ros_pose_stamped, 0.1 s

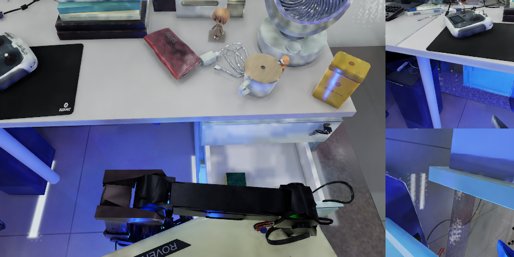R 108 -102 -263, -12 -73 -68, -10 -67 74, 86. L 235 301 108, 98 5 -21, 4 -100 -6, 87. Camera -38 -58 597, 48 -19 -86, -37 -93 0
right_pose: {position: {x: 0.1078, y: -0.1018, z: -0.2634}, orientation: {x: 0.913, y: -0.070, z: -0.036, w: 0.400}}
right_gripper: {position: 0.0864}
left_pose: {position: {x: 0.2354, y: 0.3011, z: 0.1078}, orientation: {x: -0.779, y: 0.004, z: -0.626, w: 0.035}}
left_gripper: {position: 0.0872}

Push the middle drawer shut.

right_pose: {position: {x: 0.1059, y: -0.1347, z: -0.2627}, orientation: {x: 0.909, y: -0.032, z: -0.019, w: 0.414}}
right_gripper: {position: 0.0868}
left_pose: {position: {x: 0.2354, y: 0.3011, z: 0.1081}, orientation: {x: -0.779, y: 0.003, z: -0.626, w: 0.035}}
